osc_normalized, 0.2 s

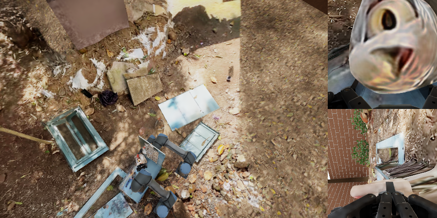R 629 -124 159, 14 97 -17, -2 -17 -99, 0. L 513 -15 121, 44 -33 -84, -60 -80 0, 87. Camera 129 15 2518, 22 -35 -91, -85 -53 0

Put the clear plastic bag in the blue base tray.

[0.013, -0.023, 0.007, 0.000, 0.000, 0.000, 1.00, -0.039, 0.037, 0.029, 0.000, 0.000, 0.000, -1.00]
